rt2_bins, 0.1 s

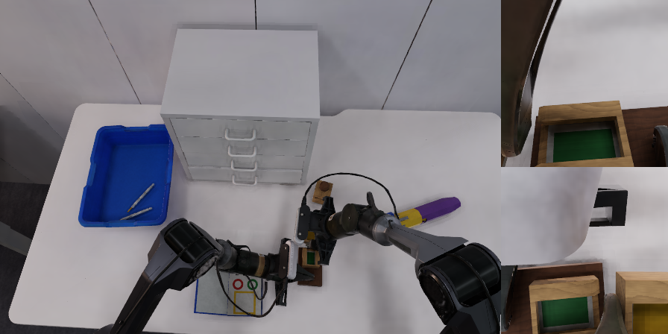R 295 -111 71, 13 34 -93, 99 -13 9, 46. L 197 -101 28, -9 -90 -43, -99 10 -1, 0. Camera 1 7 1014, 46 4 -89, 2 -100 -4

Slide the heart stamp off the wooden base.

0 129 127 130 129 126 127 253 128 128 128 128 128 128 255
